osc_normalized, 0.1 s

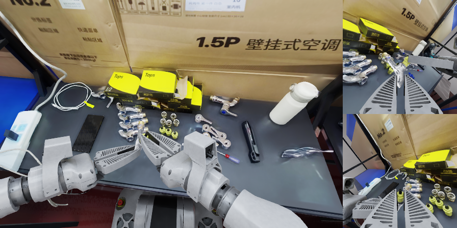R 539 51 139, 61 72 -32, 59 -69 -42, 17. L 513 93 94, 50 -79 -36, -61 -61 50, 18. Camera 353 -37 562, 53 5 -85, 5 -100 -2

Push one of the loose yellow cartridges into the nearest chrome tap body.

[-0.001, 0.001, -0.012, 0.042, -0.009, -0.007, 1.00, 0.000, 0.000, 0.000, 0.000, 0.000, 0.000, 1.00]
